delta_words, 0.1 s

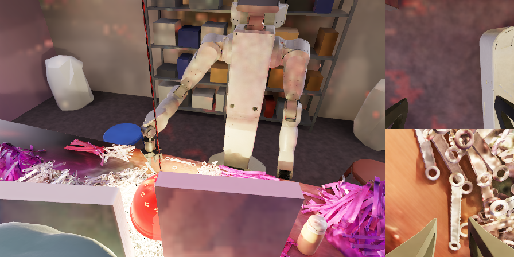R -232 918 996, 4 99 -12, -82 -3 -57, 32. L 600 1306 1026, 3 98 -19, -92 10 38, 89. Base. Camera 986, 0 57 82, 100 0 0

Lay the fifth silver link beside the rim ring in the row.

R left 8 down 19 away 10 tipaway 2 cw 1 tipright 1 close 1 B500500500
